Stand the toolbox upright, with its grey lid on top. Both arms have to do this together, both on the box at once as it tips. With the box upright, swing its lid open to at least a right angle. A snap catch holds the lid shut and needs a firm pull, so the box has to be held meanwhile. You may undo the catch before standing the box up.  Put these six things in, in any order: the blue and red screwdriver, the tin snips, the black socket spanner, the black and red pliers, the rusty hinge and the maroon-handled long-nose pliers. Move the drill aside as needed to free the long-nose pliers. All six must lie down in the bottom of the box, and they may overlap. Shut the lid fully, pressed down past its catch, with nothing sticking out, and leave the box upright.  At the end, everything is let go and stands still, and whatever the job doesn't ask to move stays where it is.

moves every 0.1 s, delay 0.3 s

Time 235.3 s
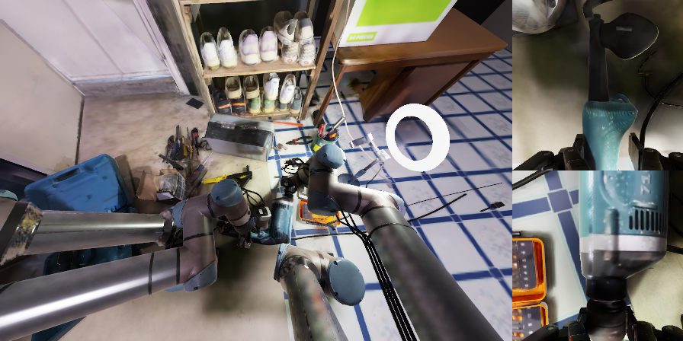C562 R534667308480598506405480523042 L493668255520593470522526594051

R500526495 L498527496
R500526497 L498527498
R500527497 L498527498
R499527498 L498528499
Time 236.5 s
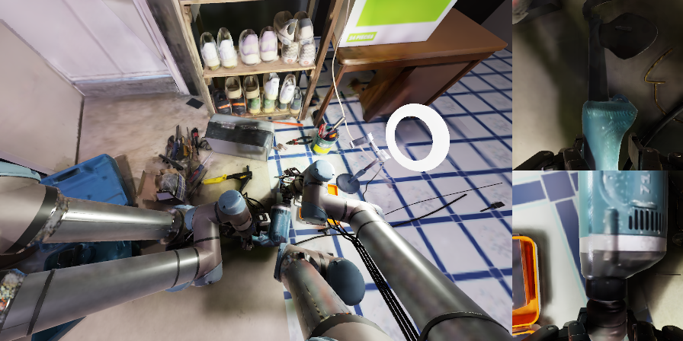C562 R534684306481598506405480523042 L493686254520593470523525594051

R500504498499500500524 L497505499499500501521
R500503498499500500512 L495505499499500501505
R500502498 L496504499
L497503499
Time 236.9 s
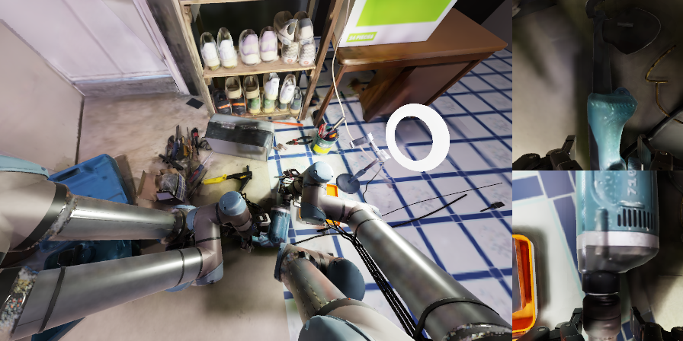C562 R534687306480598506405479523060 L493688254520593470523525594071

L498501500
hold
hold
hold
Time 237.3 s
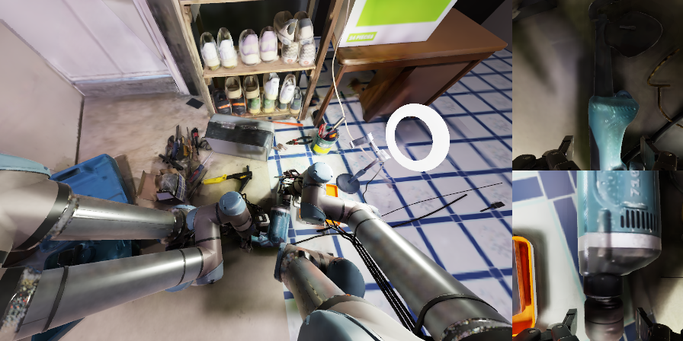C562 R534688306480598505405479523066 L492689254520593469523526594074

hold
R500493501 L501493500
R500487501 L501487500
R500482501 L502481500
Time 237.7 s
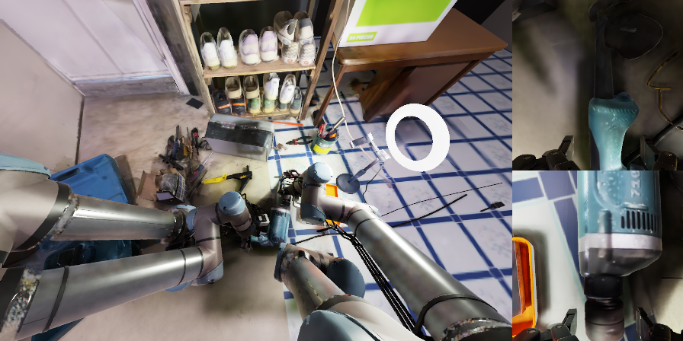C562 R534688306480598505405479523066 L492689254519593469523526594074

R500478501 L501478500
R500476501 L501476500
R500476501 L501476500
R500476501 L501476500
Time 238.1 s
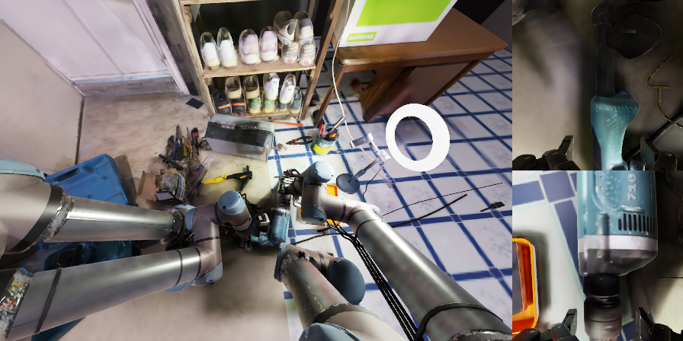C562 R534685306480598505405479523066 L492687254519593469523526594074

R501476501 L501476500
R501475501 L501475500
R501475501 L501475500
R501474501 L501474500
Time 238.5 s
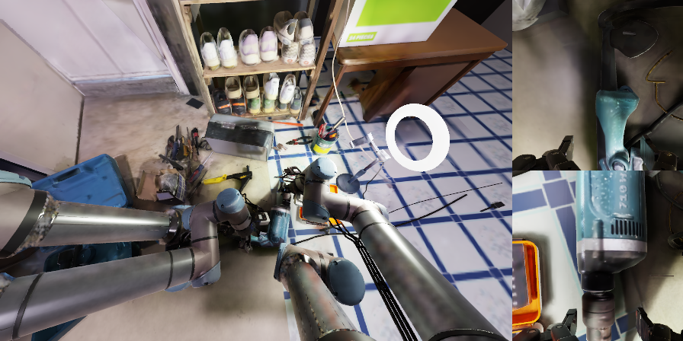C562 R534680306480598505405479523066 L492681254519593469523526594074

R500475501 L501475500
R500481501 L501481500
R500487501 L501487500
R500493501 L501493500
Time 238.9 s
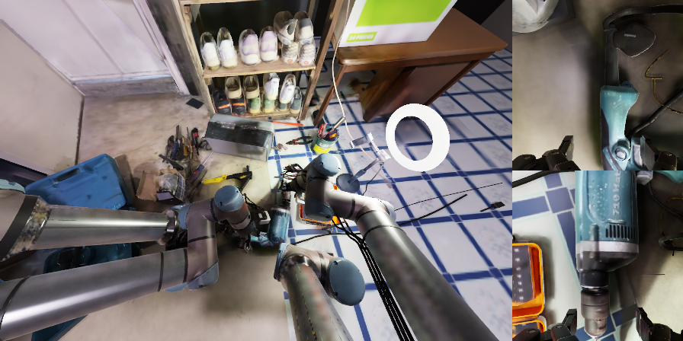C562 R534674306480598505405479523066 L492675254519593469523526594074

R500497500 L501496500
R500499500
hold
hold
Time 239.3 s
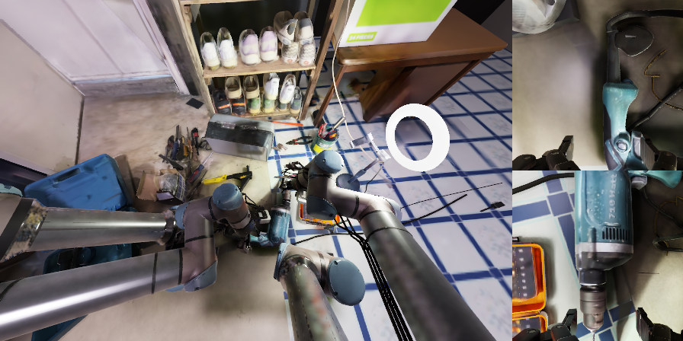C562 R534670306480598505405479523066 L492671254519593469523526594074

hold
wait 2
L499502500
L499502500
L498502500
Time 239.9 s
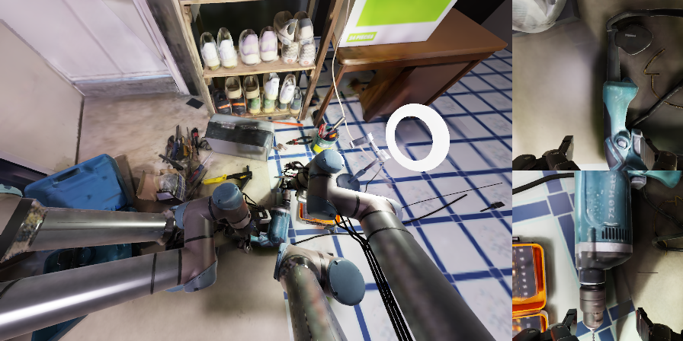C562 R534670306480598505405479523066 L493671254520593469523526594074

hold
hold
hold
hold
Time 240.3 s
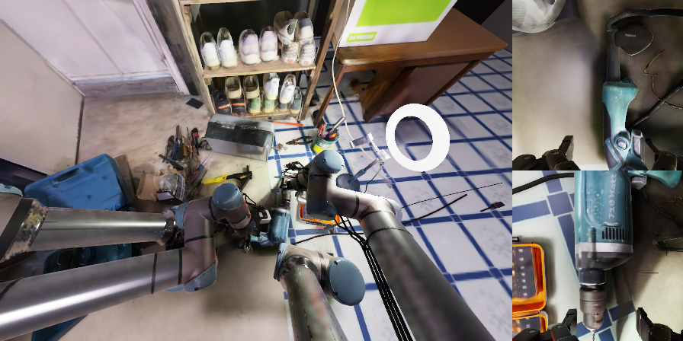C562 R534670306480598505405479523066 L492671254520593469523526594074

hold
R500499502
R500498506501497500500
R500496513503493500500
R500494521505487501500
R499493530507481501500
R498492538508476501500
R498491546510471501500
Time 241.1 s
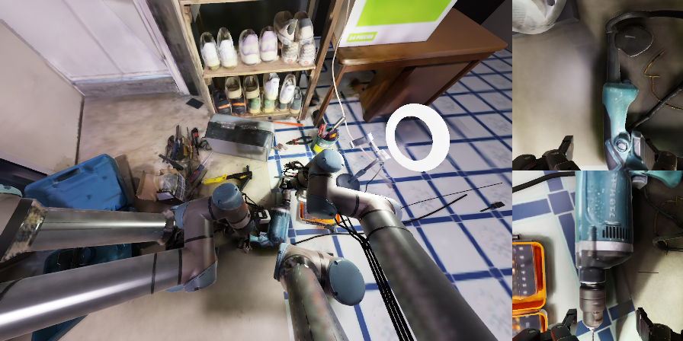C562 R534670307480598505405479521066 L492671254519593469523526594074

R497491553511467501500
R497492560513464501500
R496494566515460501500
R495496570516458501500
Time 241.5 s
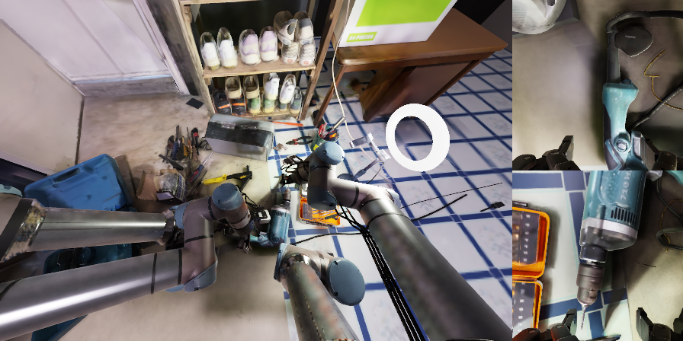C562 R534668315478597507403477502066 L492671254519593469523526594074

R495498573517456501500
R494501575518455500500
R493504576519454500500
R492507576520454499500
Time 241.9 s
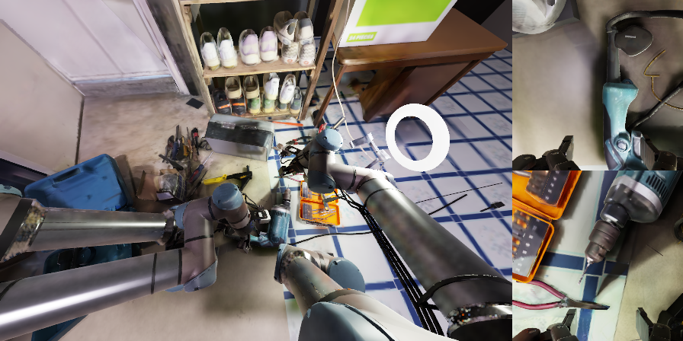C562 R533666330474596510408478469066 L492671254520593469523526594074

R492510575520454499500
R491512573520455499500
R491515570520457498500
R491516565519460498500
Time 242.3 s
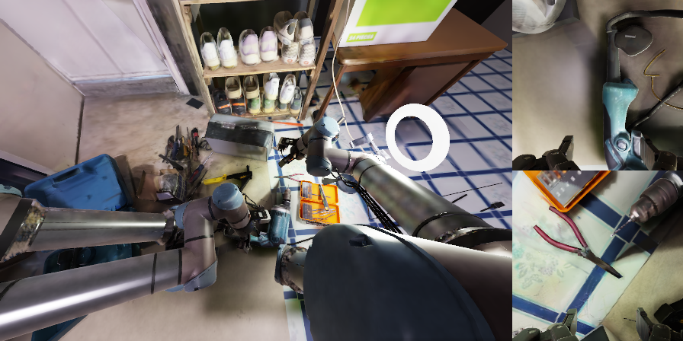C562 R531667348469594514426485434066 L492671254520593469523526594074

R491518560518463498500
R491518554517466498500
R492517547515470498500
R493515540513474498500
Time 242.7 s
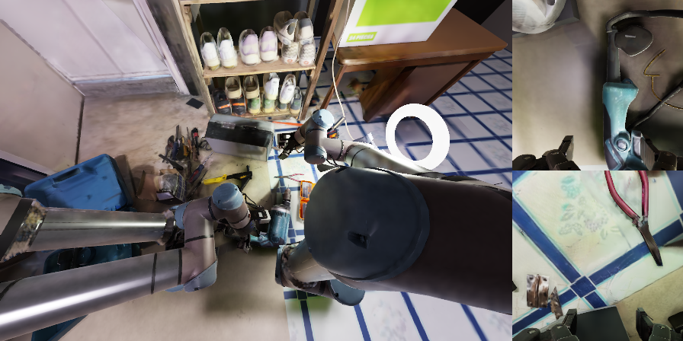C562 R529670365464592517455499411066 L492671254520593469523526594074

R494513532511480499500
R495509523508485499500
R497506515505491499500
R498504509503494500500
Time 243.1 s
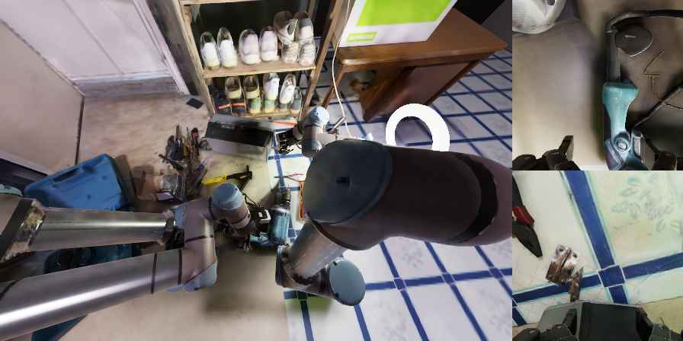C562 R527674376461590519479511403066 L492671254520593469523526594074

R499502505502497500500
R499501503
hold
hold
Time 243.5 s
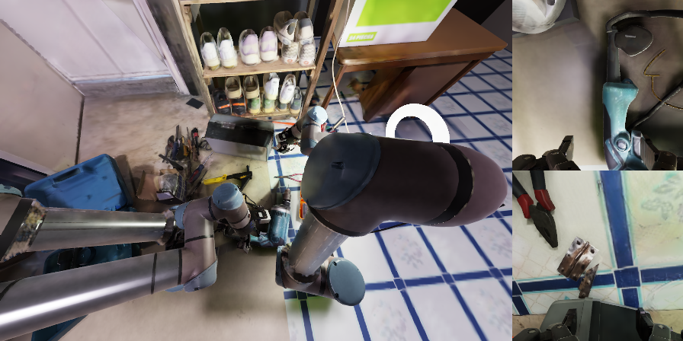C562 R526676380459589519488516402066 L492671254520593469523526594074

hold
L503496505500498501500
L511485520500491502500
L521469543500481504500
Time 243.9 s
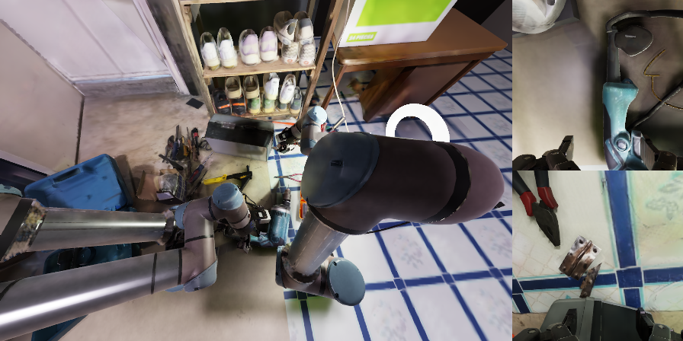C562 R526676381459589520490517402066 L492671254520593469523526594074

L528452571500470506500
L530439600499461508500
L523449586499467506500
L517445603498463507500
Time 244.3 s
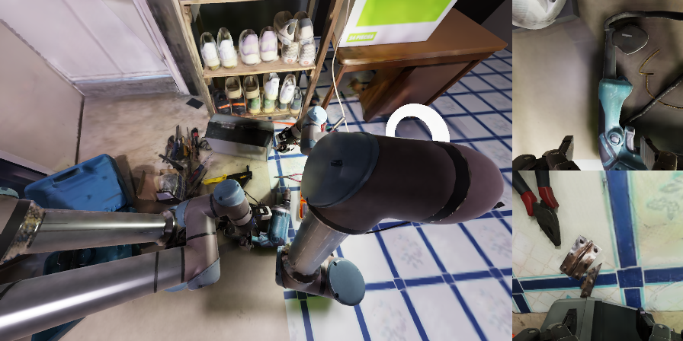C562 R526676381459589520490517402066 L494668258520593470516527595074

L507445614498461507500
L502457592498469505500
L494458599498467506500
L487463592498470505500
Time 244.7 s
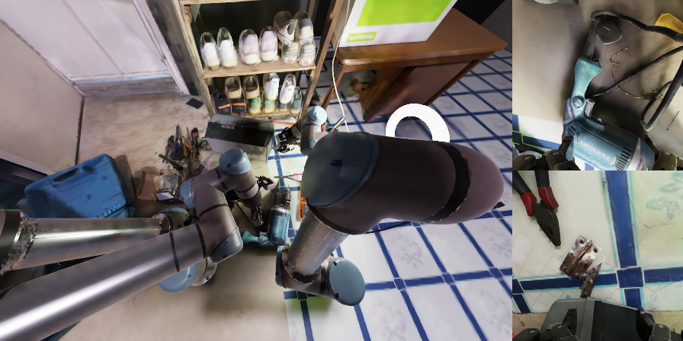C562 R526676381459589520489517402066 L501655279523594476486528595074

L485469578498475504500
L487478557499482503500
L491487535499489502500
L495493519499494501500
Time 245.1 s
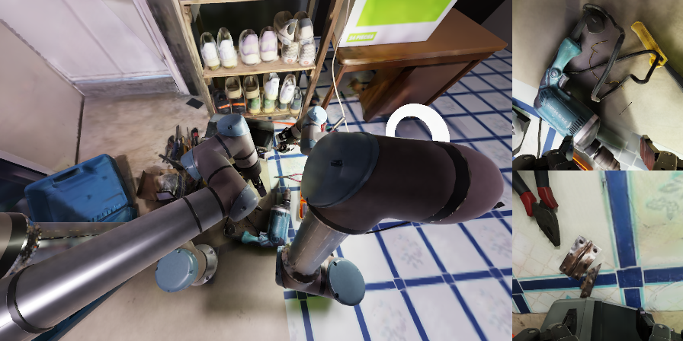C562 R526676381459589520489517402066 L500644303524595481460528587074

L497497509500497501500
L499498505
L499499502
hold
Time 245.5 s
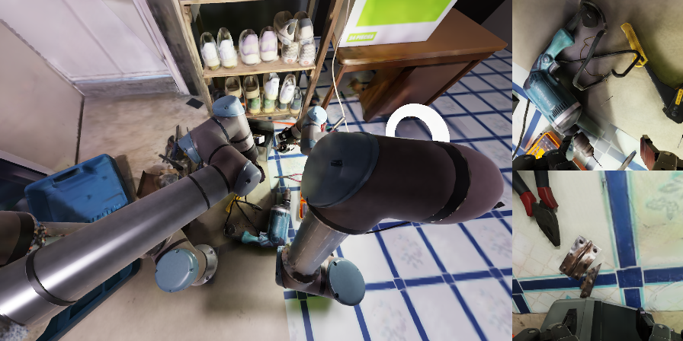C562 R526676381459589520489517402066 L498640313524595482449528582074

hold
hold
hold
L503498507499497500500
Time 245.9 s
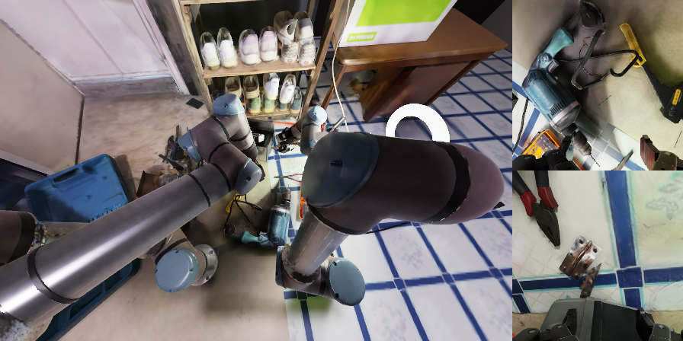C562 R526676381459589520489517402066 L497640314524596483448528581074

L508495529499489501500
L515491560498477503500
L520489594497465505500
L521492624496455506500
L516495604497462505500
L511501616496458505500
L505507618496458505500
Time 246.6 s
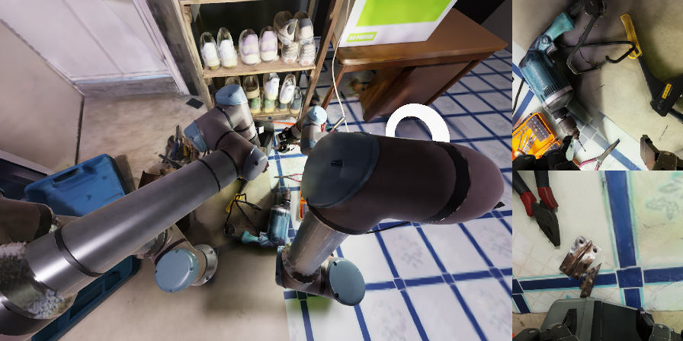C562 R526676381459589520489517402066 L500638327525596486435527571074

L500511616496459504500
L497512598497465504500
L496510568498476502500
L497507541499485501500
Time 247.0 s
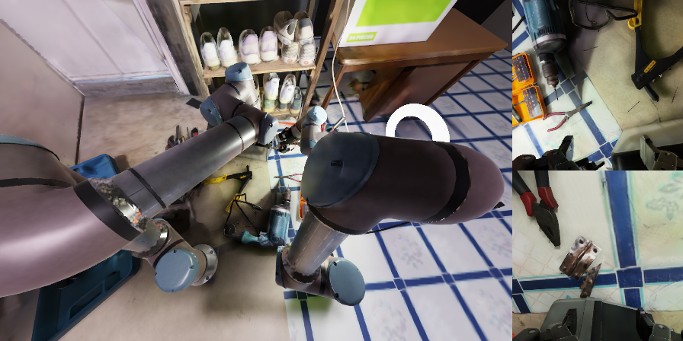C562 R526676381459589520489517402066 L503637354524597491414526544074

L498505522499492501500
L499503511499496500500
L500502505
L500501502
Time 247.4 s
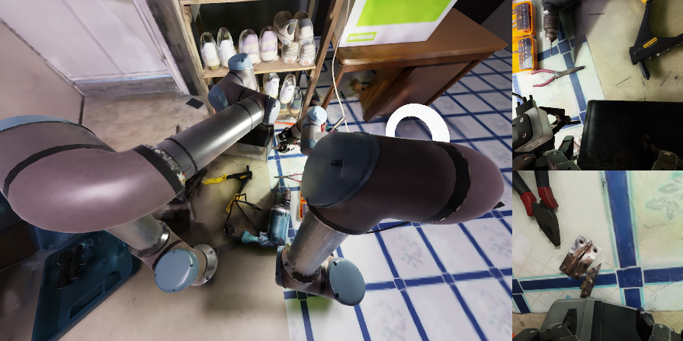C562 R526676381459589520489517402066 L503640373524597495405524522074

hold
hold
hold
hold
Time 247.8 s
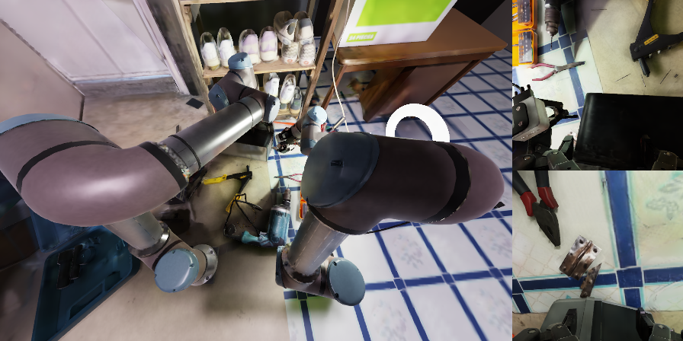C562 R526676381459589520489517402066 L502640375524597495405524519074

hold
R496502501500500500478 L499504500501501500475
R492504502500501500478 L499508501501501500475
R492505503500501500478 L499508501501501500475
R490507504 L498510502
R490507504499501500463 L498511502500501501463
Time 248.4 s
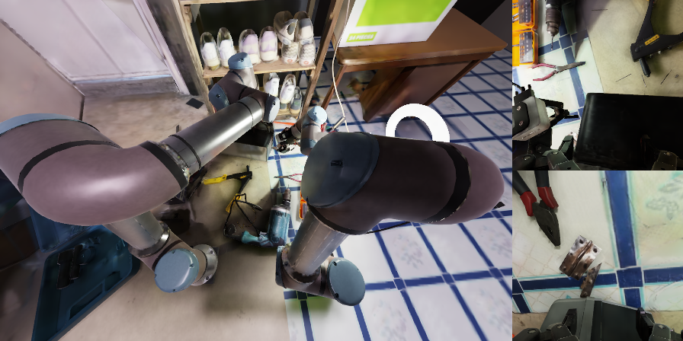C562 R526676381459589520489517402066 L502640375524597495405525519074

R490507504499501500477 L497512503500501501476
R490507504499501500460 L497512503500502501460
R491507504500501500460 L497512503500501500460
R491507504500501500463 L498511502500501500463
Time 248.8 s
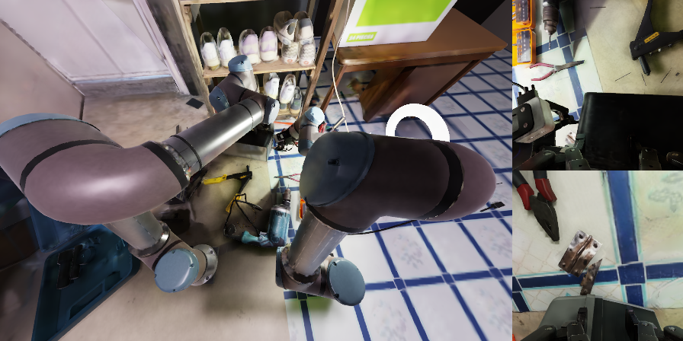C562 R524678382459589520489517402044 L502642376524597495405525520049

R492506504500501499477 L498510502500501500475
R494505503500501499485 L499508501500501500486
R494504502 L499507501500501500491
R494503502 L499506500
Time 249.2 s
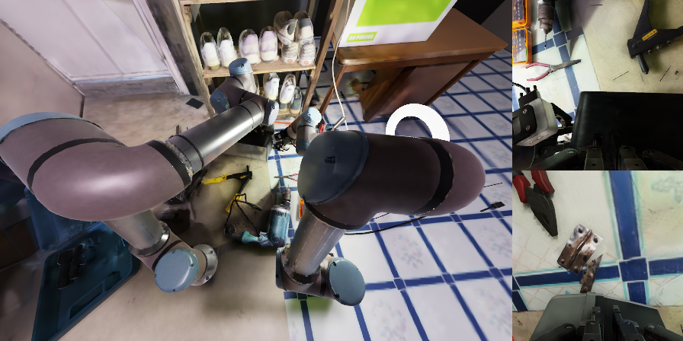C562 R521679383459589520488517402009 L502645376524597495405524521011

R495502502 L499505500
R495501502 L499504500
R495501502 L499504500
R495501502 L499503500
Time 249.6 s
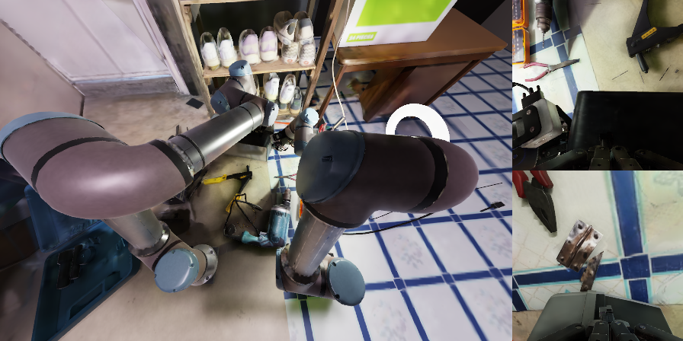C562 R520680383460589521487517402000 L502646377524597495406524522000

R496501501 L500503500
R498501501 L500503500
L500503500
L500503500
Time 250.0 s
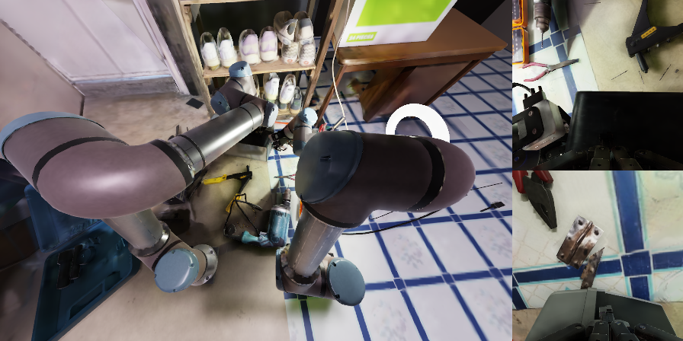C562 R518680383460589521487517402000 L501647377524597495406524522000

L500504500
L500504499
L500504499
L499504499
